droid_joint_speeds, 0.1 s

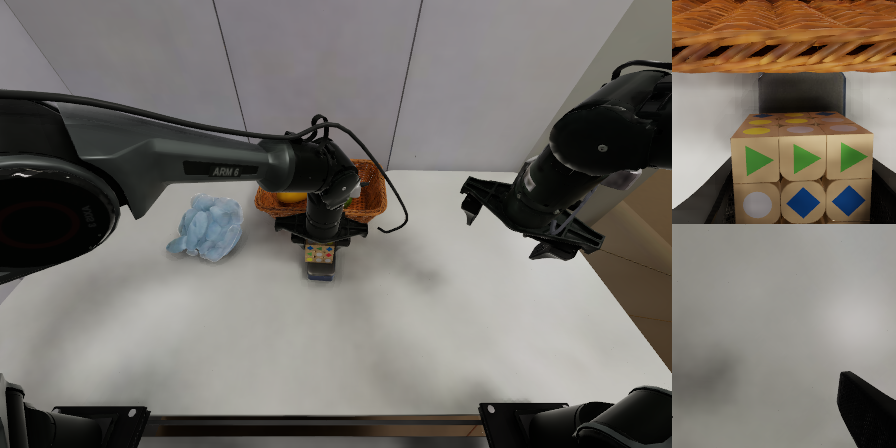R joints 18 74 -47 -22 59 72, 250 -282 177, 26 -22 -94, -66 -75 -1, 91. L joints -51 120 -87 13 56 -55, 316 8 59, 21 8 -97, -2 -100 -9, 55. Camera 0 -10 483, 66 -3 -75, -1 -100 2

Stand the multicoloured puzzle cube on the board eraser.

[0.00, 0.00, 0.00, 0.00, 0.00, 0.00, 0.08, -0.01, 0.08, -0.14, 0.00, 0.19, 0.01, 0.78]
